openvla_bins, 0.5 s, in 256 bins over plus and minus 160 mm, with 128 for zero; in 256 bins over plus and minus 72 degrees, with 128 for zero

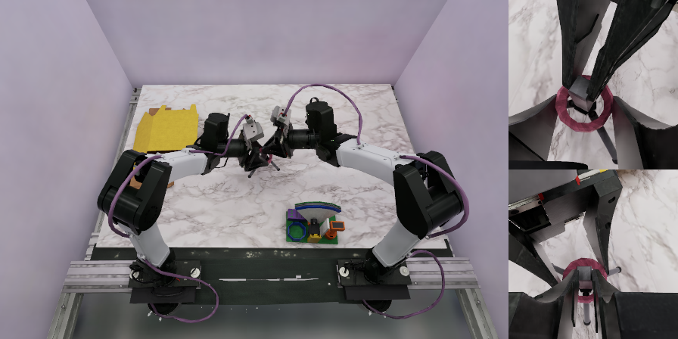R 38 -68 826, -92 -2 40, 23 -83 50, 16. L 29 -48 861, 92 -3 40, 25 83 -50, 56. Camera 848, 0 -48 -88

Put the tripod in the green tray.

128 129 128 128 128 128 0 129 129 127 127 128 128 45
